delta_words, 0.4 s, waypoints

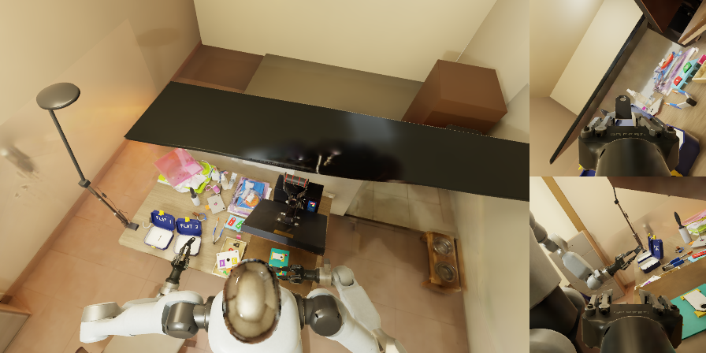R 80 1265 309, -98 15 10, 17 52 83, 47. L -391 1324 458, 28 -12 95, 54 84 -5, 29. Camera 1455, 1 83 56, 100 -1 0

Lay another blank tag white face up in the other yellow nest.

R right 0 tipaway 0 close 1 L right 106 up 21 near 33 tipaway 20 cw 13 tipleft 15 close 12
